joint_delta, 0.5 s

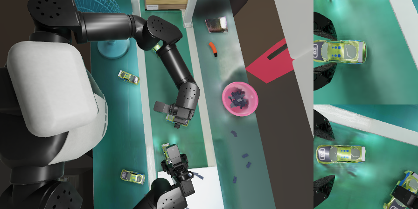R joints -20 -48 39 -111 27 24 84, 362 -200 55, -7 25 -97, 96 29 0, 74. L joints -72 17 -95 -73 -41 -43 -63, 413 4 35, 5 -1 -100, 33 94 0, 51. Camera 284 -103 948, 1 21 -98, 100 -5 0

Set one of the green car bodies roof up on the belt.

R507501504496503504495499 L503509500482500508494458
